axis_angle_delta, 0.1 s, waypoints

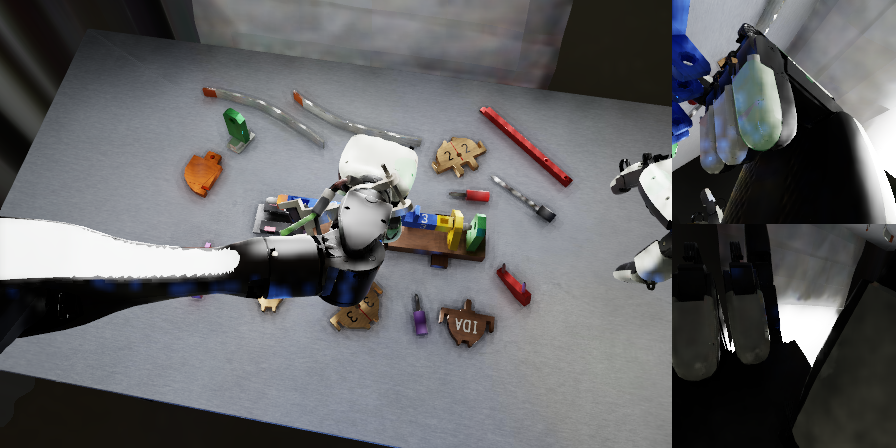R 466 -304 140, 12 51 -85, -98 -4 -17, 89, tips 35 133 69, 38 18 82, 24 77 -1, 40 74 -13, 55 71 -26. L 469 -10 74, 0 -38 -93, 100 -2 1, 14, tips 21 -90 81, 23 -52 86, 15 -74 13, 32 -73 3, 49 -72 -7. Camera 152 16 750, 40 6 -92, 14 -99 0

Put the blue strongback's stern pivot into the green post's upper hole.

right position: -0.2 0.1 -0.1; rotation: -0.25 -0.74 0.63 0.2; gripper: 9.4; thumb: 0.0 0.0 0.0; index: 0.0 0.0 0.0
left position: 0.0 0.0 0.0; rotation: 0.53 -0.53 0.66 0.2; gripper: 0.0; thumb: 0.0 0.0 0.0; index: 0.0 0.0 0.0
